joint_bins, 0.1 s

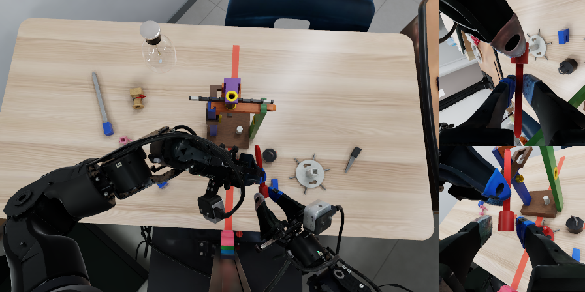R joints -37 54 -36 120 49 -6 24, 176 -68 203, 78 56 -26, 40 -78 -48, 27. L joints -45 -37 68 104 69 -24 -48, 205 -59 213, -12 -78 -61, 21 58 -79, 7. Camera 143 19 762, 22 1 -98, 6 -100 0

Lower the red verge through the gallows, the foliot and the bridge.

125 131 129 129 129 128 132 76 128 128 128 128 128 128 128 0
